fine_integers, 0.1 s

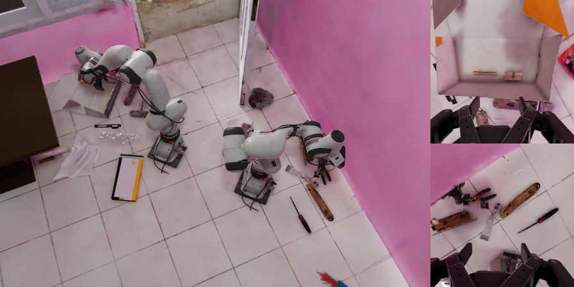R 63 -592 313, -1 0 -100, -98 -21 1, 89. L 138 848 164, 6 -14 -99, 98 22 3, 74. Camera -909 -379 2214, 41 17 -90, 39 -92 1
6320,-59243,31314,24437,-19659,-84,8920,13761,84788,16369,18854,23445,-1069,7407

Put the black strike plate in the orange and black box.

6311,-59247,31304,24437,-19655,-83,8920,9178,80410,16160,18376,24397,-937,7443
